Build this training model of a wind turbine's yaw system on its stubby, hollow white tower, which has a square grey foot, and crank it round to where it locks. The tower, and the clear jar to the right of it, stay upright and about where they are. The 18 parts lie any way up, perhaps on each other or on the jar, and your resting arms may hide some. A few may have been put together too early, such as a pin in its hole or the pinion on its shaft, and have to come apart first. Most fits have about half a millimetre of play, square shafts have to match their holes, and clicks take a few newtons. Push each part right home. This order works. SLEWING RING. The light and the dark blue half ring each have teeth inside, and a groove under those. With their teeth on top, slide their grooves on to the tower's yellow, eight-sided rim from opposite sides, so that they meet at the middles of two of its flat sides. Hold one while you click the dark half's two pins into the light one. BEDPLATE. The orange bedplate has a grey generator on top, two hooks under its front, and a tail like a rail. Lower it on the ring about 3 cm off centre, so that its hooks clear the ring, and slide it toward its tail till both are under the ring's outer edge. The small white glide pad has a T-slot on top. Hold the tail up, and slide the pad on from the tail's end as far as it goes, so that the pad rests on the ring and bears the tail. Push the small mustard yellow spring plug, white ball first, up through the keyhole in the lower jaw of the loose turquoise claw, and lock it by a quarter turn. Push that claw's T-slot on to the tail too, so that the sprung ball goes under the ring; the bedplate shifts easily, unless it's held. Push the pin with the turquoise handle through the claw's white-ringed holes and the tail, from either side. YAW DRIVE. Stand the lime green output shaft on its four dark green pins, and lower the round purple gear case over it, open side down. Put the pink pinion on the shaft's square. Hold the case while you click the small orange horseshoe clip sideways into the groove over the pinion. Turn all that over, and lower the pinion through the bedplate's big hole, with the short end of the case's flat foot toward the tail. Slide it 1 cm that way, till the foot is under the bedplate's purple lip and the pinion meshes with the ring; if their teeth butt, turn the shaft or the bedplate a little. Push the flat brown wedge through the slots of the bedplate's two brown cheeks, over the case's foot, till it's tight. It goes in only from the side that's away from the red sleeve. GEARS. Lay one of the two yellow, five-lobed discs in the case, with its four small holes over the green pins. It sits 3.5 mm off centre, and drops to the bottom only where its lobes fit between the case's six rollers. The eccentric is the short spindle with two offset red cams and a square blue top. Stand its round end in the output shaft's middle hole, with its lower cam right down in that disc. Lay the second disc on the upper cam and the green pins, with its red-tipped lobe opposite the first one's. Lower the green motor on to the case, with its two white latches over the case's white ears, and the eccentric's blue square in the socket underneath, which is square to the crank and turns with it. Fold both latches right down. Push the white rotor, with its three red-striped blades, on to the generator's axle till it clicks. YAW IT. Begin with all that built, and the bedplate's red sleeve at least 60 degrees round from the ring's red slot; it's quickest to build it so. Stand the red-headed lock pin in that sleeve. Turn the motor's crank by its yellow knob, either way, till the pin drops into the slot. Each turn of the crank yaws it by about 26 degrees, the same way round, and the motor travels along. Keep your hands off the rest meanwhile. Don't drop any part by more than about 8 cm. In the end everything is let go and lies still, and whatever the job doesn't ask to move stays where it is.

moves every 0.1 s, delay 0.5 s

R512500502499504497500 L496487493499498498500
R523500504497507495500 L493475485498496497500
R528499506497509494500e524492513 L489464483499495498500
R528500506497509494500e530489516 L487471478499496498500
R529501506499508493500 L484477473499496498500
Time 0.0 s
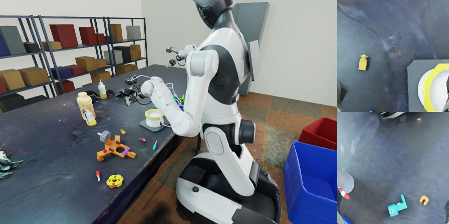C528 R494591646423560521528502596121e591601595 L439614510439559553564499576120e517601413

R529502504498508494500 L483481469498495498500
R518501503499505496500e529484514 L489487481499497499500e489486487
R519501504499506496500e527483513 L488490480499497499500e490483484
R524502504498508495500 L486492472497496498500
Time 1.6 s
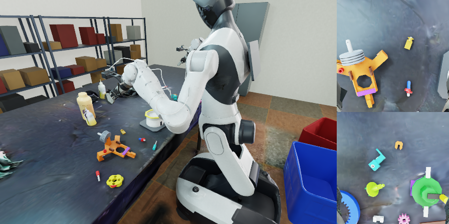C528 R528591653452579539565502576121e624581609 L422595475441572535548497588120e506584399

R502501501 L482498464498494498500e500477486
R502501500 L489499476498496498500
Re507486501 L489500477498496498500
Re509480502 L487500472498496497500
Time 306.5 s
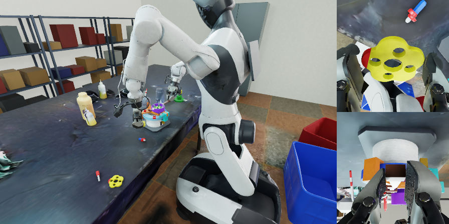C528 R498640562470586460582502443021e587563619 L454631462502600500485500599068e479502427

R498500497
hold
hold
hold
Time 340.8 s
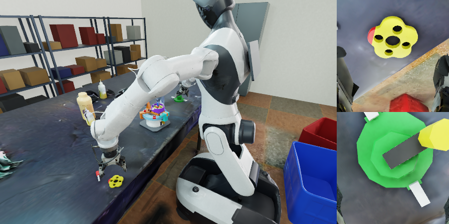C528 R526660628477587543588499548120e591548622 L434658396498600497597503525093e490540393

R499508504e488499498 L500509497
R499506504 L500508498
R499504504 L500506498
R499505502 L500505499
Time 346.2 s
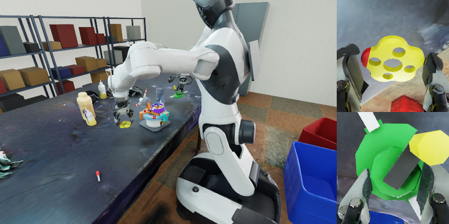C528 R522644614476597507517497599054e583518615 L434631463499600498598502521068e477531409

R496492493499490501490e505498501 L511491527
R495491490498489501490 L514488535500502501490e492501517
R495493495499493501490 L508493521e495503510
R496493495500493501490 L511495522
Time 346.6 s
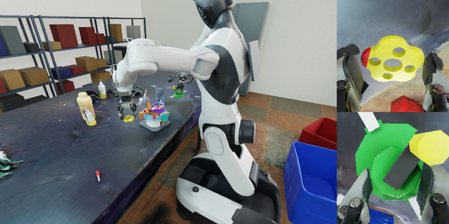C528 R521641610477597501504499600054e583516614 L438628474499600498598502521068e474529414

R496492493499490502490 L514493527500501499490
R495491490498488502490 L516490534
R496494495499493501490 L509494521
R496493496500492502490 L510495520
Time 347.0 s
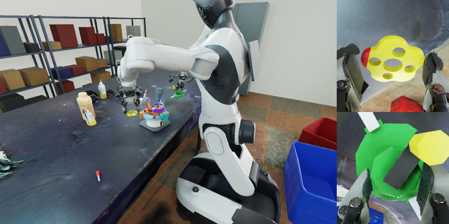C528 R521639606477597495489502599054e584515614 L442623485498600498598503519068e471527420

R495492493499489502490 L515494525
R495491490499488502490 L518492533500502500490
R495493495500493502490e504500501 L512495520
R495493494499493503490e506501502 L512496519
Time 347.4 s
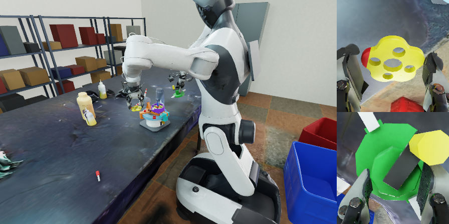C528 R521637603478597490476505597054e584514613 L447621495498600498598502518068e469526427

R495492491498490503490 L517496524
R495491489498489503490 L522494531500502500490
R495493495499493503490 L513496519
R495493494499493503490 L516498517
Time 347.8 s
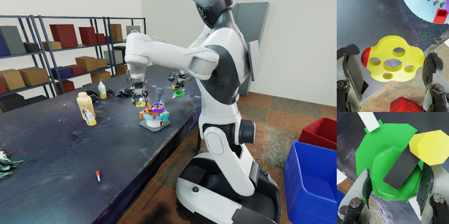C528 R520635599478596485463506593054e584513613 L452618505498600498598502517068e467525434

R495492491499490503490 L522500520
R495491491498490503490 L527500523
R496494494499493503490 L519500515
R495494496499494503490 L517503507501502500490
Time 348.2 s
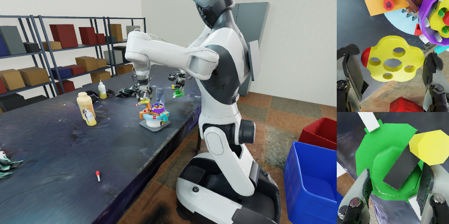C528 R520633596478596480452507587054e585513613 L458616513498600498599502517068e467524441

R496494495499494503490 L517506502
R495494496499495503490 L517507500
R496495497499496502490 L513506500
R496495497500497502490 L511505501
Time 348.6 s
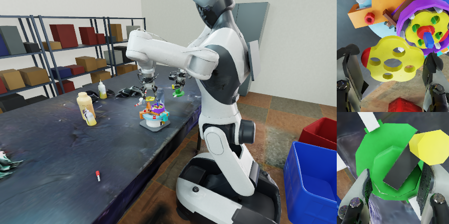C528 R520631592479594475441508580054e585512613 L465616520498600498599502517068e466523448

R496496499500498502490e505503503 L509504501
R496496498500498502490e505503503 L509503500
R497497498499498502490 L508503500
R497497498499497502490 L508503501
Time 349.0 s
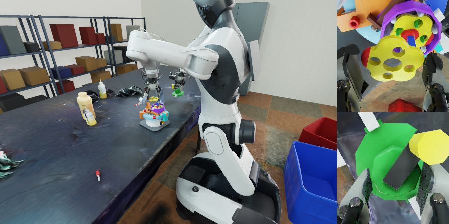C528 R519630590479593471433508574054e586513613 L472618522498600499599502516068e466524450

R497497498 L507503501
R497497500 L505502500
R497498500 L503501500
R497498500
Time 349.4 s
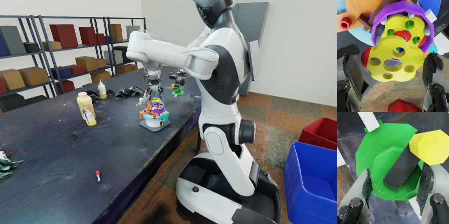C528 R519629589479593470431507572054e587513614 L475619522498600499599502516068e466524451

R497498500
R498498500
R498499501
hold
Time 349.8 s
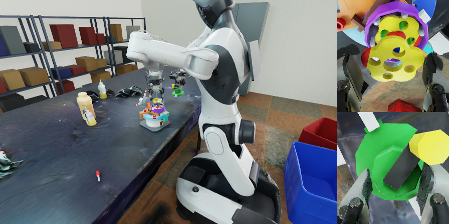C528 R519628588479593469429507570054e587513614 L477620522498600499599502515068e466525451

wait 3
L500505500
L500511500
L499514499
L498514499
L499509499500500501490
L499508499
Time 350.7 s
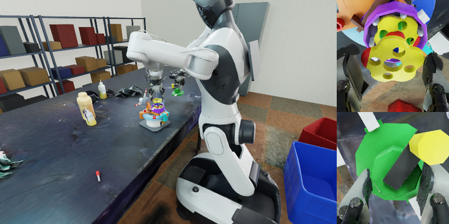C528 R518628589478593469429507570054e587513614 L478620522498600499599502515068e466525452

L499508499
L499509499500501500490
L499506499
L499506499
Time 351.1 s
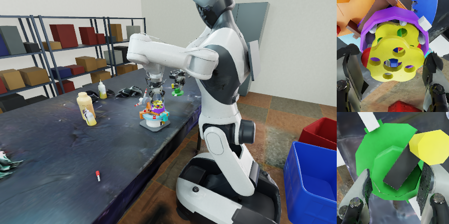C528 R518628589478593469429507570054e587513614 L478624523498600499599502515068e466527453

L499507500
L499507499
L498504499
L498502499
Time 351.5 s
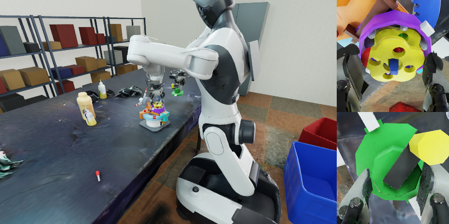C528 R518628589478593469429507570054e587513614 L478627522498600500599502514068e466529453

L498501500
hold
hold
hold
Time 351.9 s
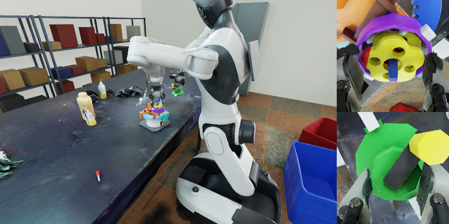C528 R518628589478593469429507570054e587513614 L478629522498600500599502514068e465530454

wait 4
L499500500
L499500500500500500514
L499500500500499500509
L499500499500499500507
hold
hold
hold
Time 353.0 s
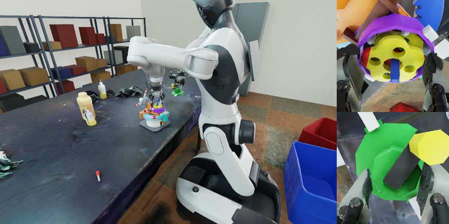C528 R518628589478593469429507570054e587513614 L478630522498600500599502514068e465530454

L501493500
L501486500
L500473501
L499464501
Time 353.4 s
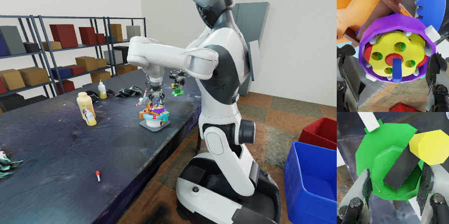C528 R518628589478593469429507570054e587513614 L477630522498600499599502515076e465529454

L499474502
L499490502
hold
hold
hold
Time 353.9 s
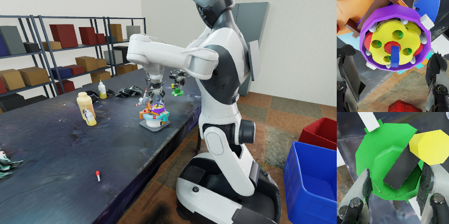C528 R518628589478593469429507570054e587513614 L478623522498600499599502515076e466527452

R486498494502500502490 L496499494503497496460
R473496488505500503490 L491498487505494492460
R469495484505499503490 L488499485505492491460
R471495481504499503490 L489499485505492491460
R471494479504500503490 L488499485505492490467
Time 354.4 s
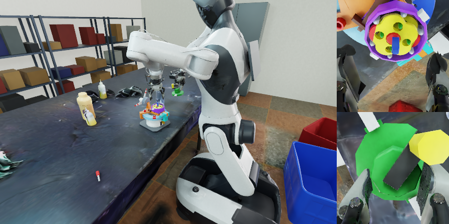C528 R518628589478593469429507570054e586513614 L478619522498600500599502515076e466525450

R473494477503499503490e481503494 L487499486504492490483
R475494475503499503490e483504495 L487500486504492491500
R476493473502501503490 L488499485504492490500
R477493471501500503490 L488499485504492490500
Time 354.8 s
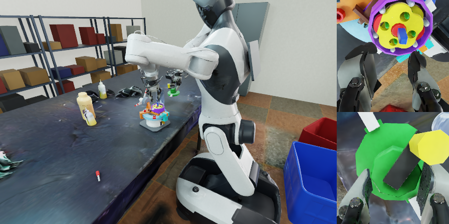C528 R510627585474593474429501571054e581512612 L475618518506600505598493521034e466526442

R479493471501500502490 L487499485503492490500e505513479
R481492469500501502490 L487499485503492490500e505513482
R482492468e485505493 L487500486503492490500
R485492468500500501490e486506494 L487500485503493490500
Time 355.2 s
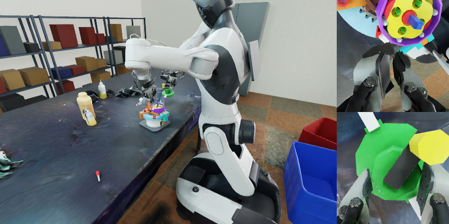C528 R497624576469593479430493571054e572513608 L471618511521597513592476530000e468530430

R487491465499501501490 L487499484502493489500
R488491465498501501490 L487500484502492490500
R490491465 L486500485502493490500
R492491465498501500490 L487500484502493489500
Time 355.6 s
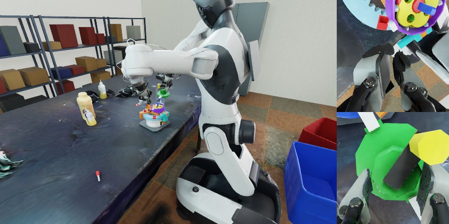C528 R488621564465592480432490572054e565512604 L466617505533592521584461538000e470534422

R493490464498501500490e488506493 L486500485501493489500
R495490465497502500490e489508494 L486500484501493489500
R497490463496501500490 L487500485501494489500
R499492467497501499490 L488500486501495490500
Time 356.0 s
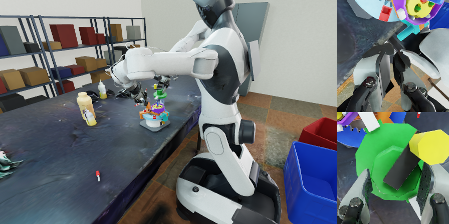C528 R483617551463591479433490574054e560514601 L462617499545585527573447544000e471536418

R499495478 L491501491500497494500
R500499482499500499490 L493501493500497495500
R501503484498501499490 L494500494500497495500
R502504483e493509498 L493501493500497495500e497497508
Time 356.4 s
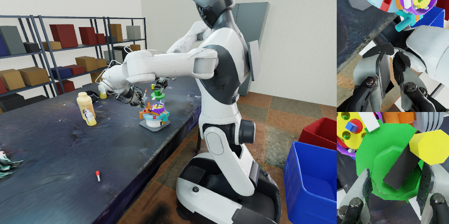C528 R480613538462590477436492576054e555515597 L458616493556576534559435548000e471539417

R502503486 L495500495500498496500e496495509
R502502488499500499490 L495501494499499497500
R502502491 L496500496
R501502492499500499490 L497501497500499498500
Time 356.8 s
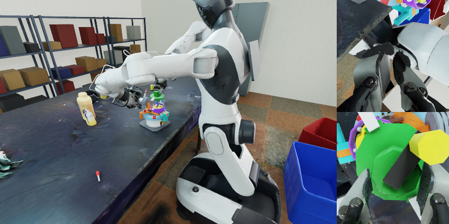C528 R479611530462589476437495577054e552515594 L455616489561570537551430550000e471541418

R501502491 L498500497500499497500
R501502491499500499490 L497500497500499497500
R501502493 L497501497
R501501496 L497501497
